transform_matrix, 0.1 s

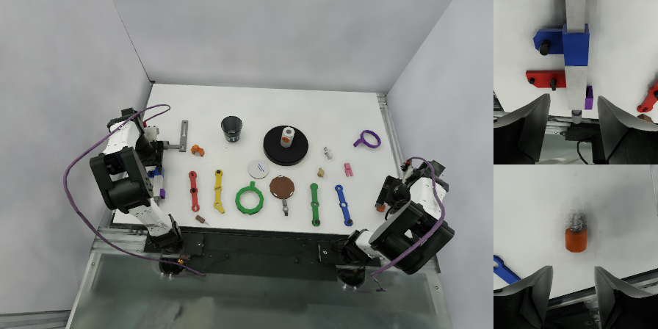R 162 -438 61, 23 -9 -97, -42 -91 -2, 48. L 245 419 82, 4 0 -100, 15 -99 0, 53. Camera -159 42 930, 47 3 -88, 6 -100 0
right matrix: 0.881 -0.416 0.227 0.162 -0.407 -0.909 -0.087 -0.438 0.242 -0.015 -0.970 0.061; gripper: 0.048
left matrix: 0.987 0.154 0.040 0.245 0.154 -0.988 0.005 0.419 0.040 0.001 -0.999 0.082; gripper: 0.053

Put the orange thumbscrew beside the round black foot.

right matrix: 0.880 -0.421 0.220 0.166 -0.407 -0.907 -0.108 -0.441 0.245 0.005 -0.969 0.069
left matrix: 0.984 0.162 -0.068 0.241 0.162 -0.987 -0.015 0.415 -0.069 0.004 -0.998 0.074; gripper: 0.052
